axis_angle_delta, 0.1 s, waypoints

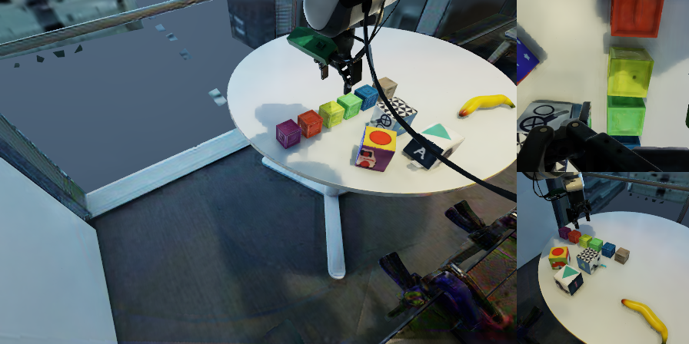R 688 -59 129, 0 -18 -98, 100 1 0, 88. Camera 250 416 526, 57 -28 -78, -50 -86 -6

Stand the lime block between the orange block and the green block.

position: 0.2 0.1 -0.1; rotation: -0.07 0.50 -0.86 0.4; gripper: 8.8
